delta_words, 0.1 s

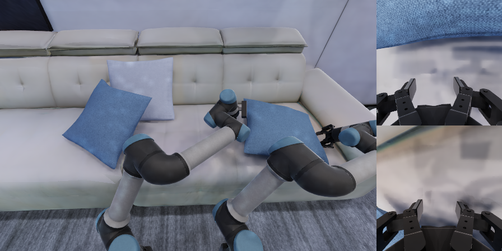R 769 809 747, -28 81 52, -29 44 -85, 51. L 282 751 839, 33 87 36, -12 42 -90, 60. Camera 850, 0 69 73, 100 0 0

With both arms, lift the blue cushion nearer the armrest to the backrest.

R left 7 up 1 near 2 tipaway 0 close 1 L right 11 down 7 near 4 cw 1
